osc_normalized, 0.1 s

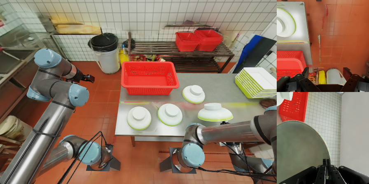R 228 -575 228, 90 16 40, -42 9 90, 4. L 374 365 430, 47 1 -88, -1 100 1, 88. Camera -112 10 932, 63 2 -78, 2 -100 -1

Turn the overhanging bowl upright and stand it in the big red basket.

[0.094, 0.053, 0.092, -0.087, 0.004, 0.055, 1.00, 0.000, 0.000, 0.000, 0.000, 0.000, 0.000, -1.00]
